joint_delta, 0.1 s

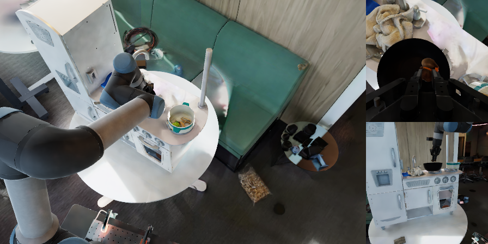R joints -183 -65 99 -140 -87 -24, 678 105 586, 29 3 -96, 34 -94 8, 18. Camera 52 -321 1535, 49 18 -85, 35 -94 0

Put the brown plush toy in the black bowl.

R501505502493500499501
